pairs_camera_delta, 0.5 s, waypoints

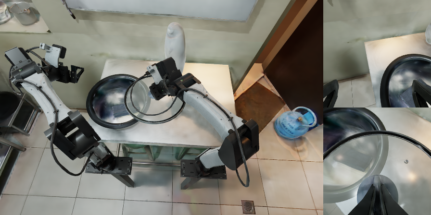R -32 -82 795, -45 -3 89, 77 -52 38, 8. L -378 -168 746, 25 -42 87, 96 25 -16, 98. Camera 877, 2 -49 -87

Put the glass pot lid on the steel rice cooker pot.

R: position x=-173 y=-19 z=-10 rotation rx=+5.1 ry=-0.7 rz=-1.7 grip=-8 | L: grip=+1
